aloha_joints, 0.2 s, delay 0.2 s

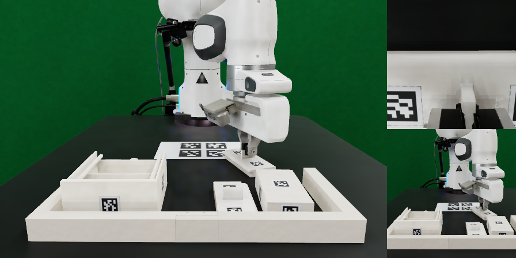R joints -5 24 10 -149 -34 173 -27, 405 88 36, 0 1 -100, -94 -33 -1, 6. Camera 999 -6 214, -97 -2 -23, -2 100 0
[-0.081, 0.422, 0.168, -2.593, -0.595, 3.015, -0.476, 0.08]

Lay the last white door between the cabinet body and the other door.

[-0.221, 0.305, 0.322, -2.636, -0.487, 2.916, -0.580, 0.00]
